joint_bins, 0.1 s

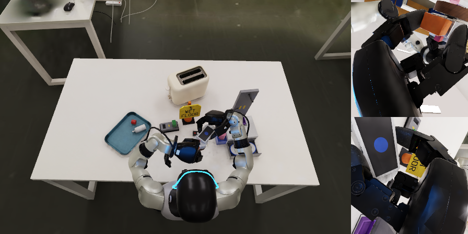R joints -48 -41 16 15 2 -9 72, 288 -86 182, -46 26 -85, 47 88 1, 46, tips 3 56 133, 1 112 129, -40 45 61. L joints -45 31 -21 -22 46 -66 -16, 218 -29 176, 58 -38 -72, 59 80 6, 42, tips -4 -61 132, -5 -109 135, -41 -42 56. Camera -120 48 1046, 50 1 -87, 1 -100 0

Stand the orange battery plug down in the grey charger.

128 128 128 128 128 128 128 0 128 128 128 128 128 128 128 128 128 128 128 128 127 128 128 128 0 128 126 128 128 130 128 128 128 128
